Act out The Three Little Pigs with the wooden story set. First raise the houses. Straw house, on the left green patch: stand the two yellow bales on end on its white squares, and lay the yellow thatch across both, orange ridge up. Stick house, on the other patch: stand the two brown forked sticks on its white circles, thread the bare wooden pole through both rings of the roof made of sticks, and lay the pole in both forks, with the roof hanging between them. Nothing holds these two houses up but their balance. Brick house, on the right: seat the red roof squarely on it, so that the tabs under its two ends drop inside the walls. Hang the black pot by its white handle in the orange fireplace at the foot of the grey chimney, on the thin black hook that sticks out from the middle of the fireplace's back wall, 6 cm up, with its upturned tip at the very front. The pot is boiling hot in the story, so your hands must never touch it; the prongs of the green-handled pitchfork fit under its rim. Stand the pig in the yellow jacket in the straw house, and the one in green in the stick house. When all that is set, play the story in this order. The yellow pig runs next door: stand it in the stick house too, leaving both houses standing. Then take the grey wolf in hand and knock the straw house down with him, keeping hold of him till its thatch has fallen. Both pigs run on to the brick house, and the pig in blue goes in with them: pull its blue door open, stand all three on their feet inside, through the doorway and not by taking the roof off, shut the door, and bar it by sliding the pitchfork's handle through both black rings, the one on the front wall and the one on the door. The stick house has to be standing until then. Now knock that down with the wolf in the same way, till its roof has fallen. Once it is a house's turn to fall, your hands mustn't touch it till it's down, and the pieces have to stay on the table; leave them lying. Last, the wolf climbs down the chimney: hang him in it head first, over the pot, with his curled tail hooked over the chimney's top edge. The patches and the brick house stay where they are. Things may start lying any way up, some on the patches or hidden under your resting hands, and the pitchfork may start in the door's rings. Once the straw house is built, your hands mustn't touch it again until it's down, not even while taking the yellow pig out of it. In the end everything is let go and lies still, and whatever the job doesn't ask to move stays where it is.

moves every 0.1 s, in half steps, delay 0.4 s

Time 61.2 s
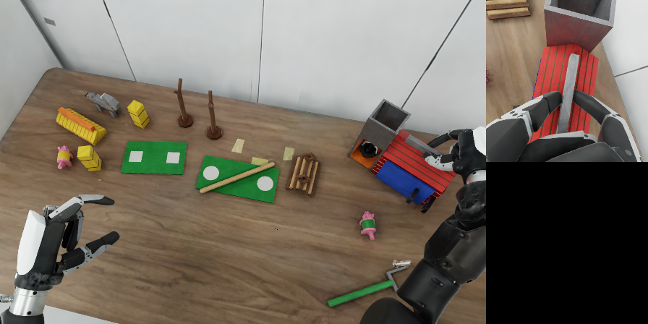C562 R598660345459584534552491585010e559650256 L445643298589526537490431571050e409673198

R500502498500500500514
R500500500500500500510
R500500500500500500506
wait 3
R500494500500500500523
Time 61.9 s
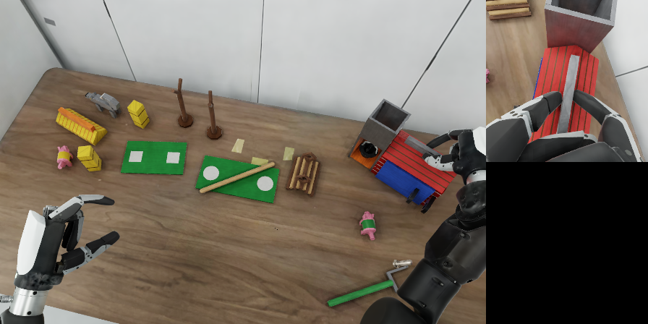C562 R598660345458584534552491585011e559650256 L445643298589526537490431571050e409673198

R498488500500500498523
R498490500500500500514
R502494500502500500505
hold
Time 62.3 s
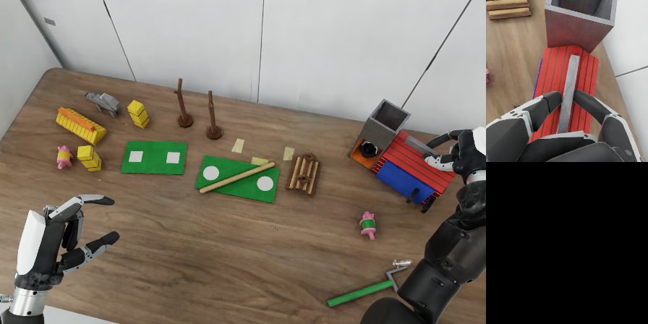C562 R598660345458584534552492585019e559650256 L445643298589526537490431571050e409673198

hold
R500496502
R500496502
hold
